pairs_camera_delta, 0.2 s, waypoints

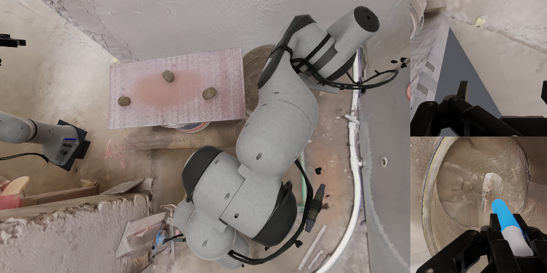R 318 -217 817, -11 12 99, -98 -15 -9, 23. L -766 -394 895, 37 -30 88, -90 -36 25, 89. Camera 1168, -20 -16 -97

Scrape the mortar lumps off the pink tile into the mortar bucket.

R: position x=+0 y=-1 z=-4 rotation rx=+0.0 ry=+0.5 rz=-0.1 grip=-23
